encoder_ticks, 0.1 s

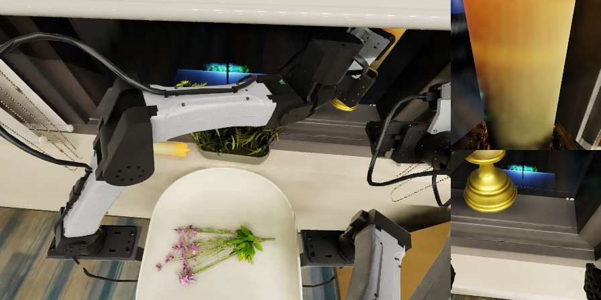R joints -42 28 45 -58 -35 -27, 190 -349 240, 84 1 -54, 1 -100 -1, 94. L joints -66 133 118 7 -13 -1, 314 -305 283, 59 -79 -14, -80 -59 -2, 40. Camera -79 -23 573, 54 2 -84, 2 -100 -1
1568,2369,2558,1392,1647,1745,94,1294,3561,3393,2127,1899,2039,40

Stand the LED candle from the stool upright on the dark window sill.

1568,2369,2558,1392,1647,1745,94,1299,3651,3478,2123,1853,2022,0
